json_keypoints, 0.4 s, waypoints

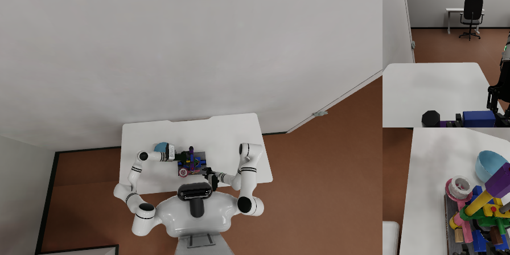R 203 -82 147, 30 53 -79, 94 -3 34, 30. L 293 5 248, -3 -86 -51, -100 3 1, 54. Camera 74 11 1396, 36 -2 -93, -10 -100 -1
{"right": {"points": [166.3, -145.7, 242.0, 179.2, -81.3, 138.5, 226.2, -83.0, 155.4]}, "left": {"points": [296.9, 108.3, 308.9, 255.8, 6.2, 248.6, 329.8, 3.8, 247.6]}}

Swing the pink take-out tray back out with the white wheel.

{"right": {"points": [166.3, -145.7, 242.0, 179.1, -81.3, 138.4, 226.4, -83.0, 155.4]}, "left": {"points": [297.3, 112.9, 313.0, 255.6, 10.4, 253.1, 330.9, 8.0, 252.4]}}
